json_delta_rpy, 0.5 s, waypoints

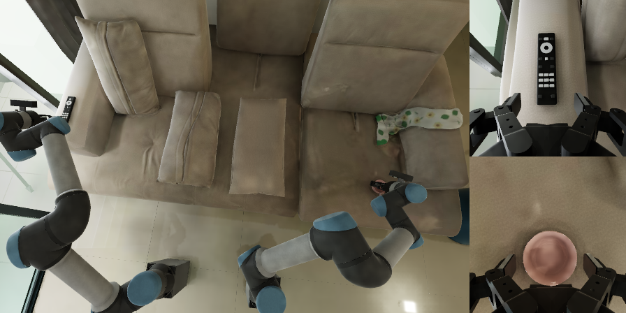R 541 -798 37, 30 -6 -95, -23 -97 -1, 85. L 665 808 248, 52 0 -86, 1 -100 0, 68. Camera 198 -88 1300, 32 3 -95, 10 -100 0

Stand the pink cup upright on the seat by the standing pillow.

{"right": {"position": {"x": 4.8, "y": -1.2, "z": -13.0}, "rotation": {"roll": -0.1, "pitch": 0.0, "yaw": 0.0}}, "left": {"position": {"x": 0.1, "y": -0.1, "z": -0.2}}}
